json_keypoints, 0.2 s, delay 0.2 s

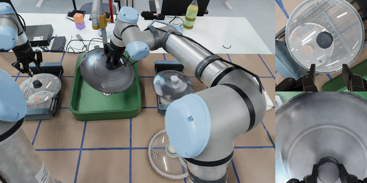R 660 98 233, 14 31 -94, -73 -61 -31, 38. L 625 470 215, -6 0 -100, 84 -54 -6, 46. Camera -11 -5 869, 62 -4 -79, -2 -100 3
{"right": {"points": [643.7, 60.1, 345.7, 681.4, 115.1, 241.8, 639.4, 79.9, 223.9]}, "left": {"points": [632.4, 469.6, 334.5, 652.3, 452.3, 212.9, 597.1, 487.7, 216.6]}}

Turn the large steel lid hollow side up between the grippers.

{"right": {"points": [530.4, 42.5, 344.9, 592.4, 107.6, 264.8, 580.6, 98.5, 250.8]}, "left": {"points": [619.9, 354.1, 429.4, 624.7, 343.2, 305.6, 560.6, 349.4, 320.1]}}
